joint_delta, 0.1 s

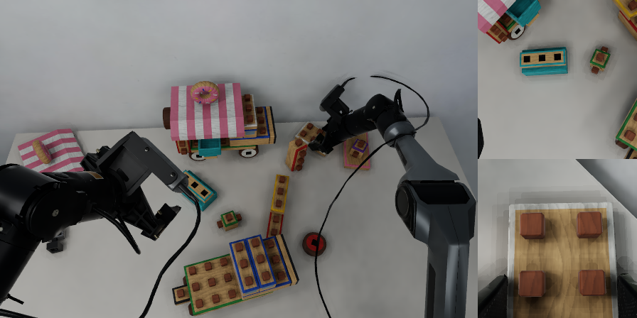R joints -2 142 -117 31 52 -65, 568 -228 22, 34 39 -86, 74 -67 -1, 63. L joints -26 71 -79 -5 67 22, 277 140 310, 47 -30 -83, -71 -69 -16, 99. Camera 14 15 800, 54 -3 -84, -5 -100 0

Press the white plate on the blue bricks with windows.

R503477494491522515459 L500502507500497499501
